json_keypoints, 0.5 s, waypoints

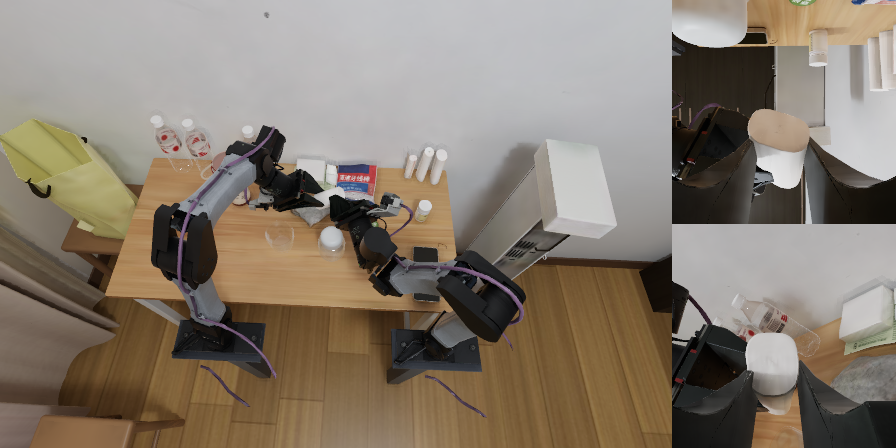R 317 -6 206, 95 30 10, 26 -55 -79, 26. L 321 38 188, -2 -66 -75, 100 -4 1, 33. Camera -171 -13 977, 47 1 -88, 4 -100 1
{"right": {"points": [203.2, -42.4, 194.0, 310.9, 6.5, 224.4, 323.0, -19.0, 187.7]}, "left": {"points": [322.5, 116.9, 277.9, 347.1, 36.8, 188.1, 294.2, 38.7, 187.5]}}

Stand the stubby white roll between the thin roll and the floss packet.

{"right": {"points": [204.0, -50.8, 197.5, 314.9, -8.8, 218.2, 320.2, -19.7, 202.2]}, "left": {"points": [319.0, 145.3, 303.2, 358.6, 68.6, 210.7, 278.7, 73.4, 207.1]}}
